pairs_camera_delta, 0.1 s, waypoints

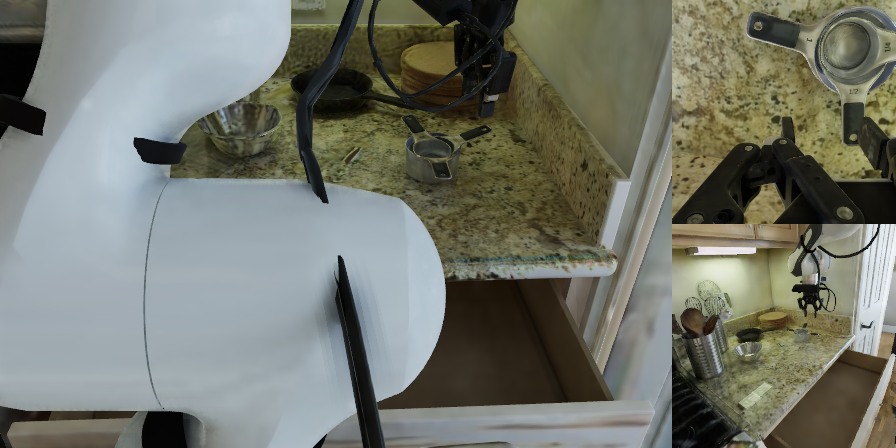R 202 -174 941, 3 82 57, -26 -55 79, 52. Camera 522, 0 -82 -57

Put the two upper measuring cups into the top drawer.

position x=+4 y=-9 z=+46 rotation rx=-0.9 ry=-3.1 rz=+0.6 grip=-1
